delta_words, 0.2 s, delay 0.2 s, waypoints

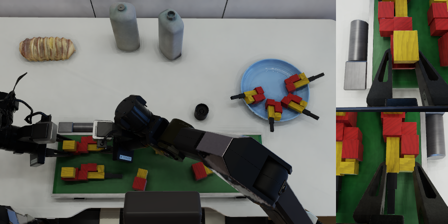R -145 809 216, -77 64 1, 0 -2 100, 32. L -233 809 207, 77 64 1, 2 -1 -100, 28. Camera 865, 2 94 35, 100 -2 0

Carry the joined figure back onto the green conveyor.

R down 10 ccw 1 tipright 1 close 32 L right 1 down 2 away 2 cw 1 close 28
